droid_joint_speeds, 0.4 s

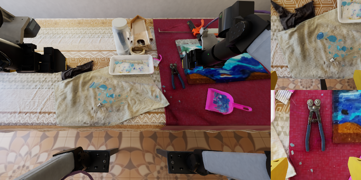R joints -4 92 83 -57 -4 -6, 376 -242 186, 41 4 -91, 5 -100 -2, 71. L joints 14 77 97 -83 5 12, 274 281 304, 46 2 -89, 2 -100 -2, 93. Camera 69 8 552, 45 1 -89, 1 -100 -1

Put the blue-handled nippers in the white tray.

[0.06, 0.45, -0.29, 0.71, 0.01, 0.00, 0.27, 0.00, 0.00, 0.00, 0.00, 0.00, 0.00, 0.00]
